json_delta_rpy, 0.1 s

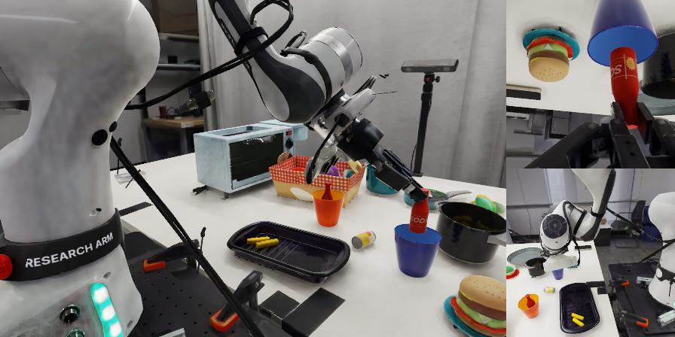R 497 -227 158, 24 -71 -67, 95 33 0, 19. Camera -70 -396 360, 66 70 -27, 71 -70 -4

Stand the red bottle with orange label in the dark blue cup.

{"arm": {"position": {"x": -0.4, "y": -0.7, "z": -9.9}, "grip": 0.00}}
